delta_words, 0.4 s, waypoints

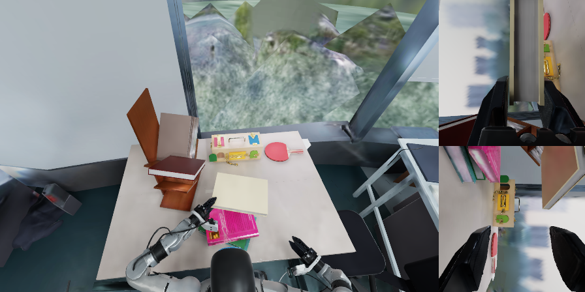R 282 906 239, -63 1 77, -1 -100 1, 58. L -40 788 365, 67 10 74, -5 99 -8, 24. Camera 1044, -2 76 65, 100 3 0

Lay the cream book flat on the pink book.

R right 0 tipaway 0 open 1 L left 61 down 91 near 36 tipaway 3 cw 8 tipright 3 close 24
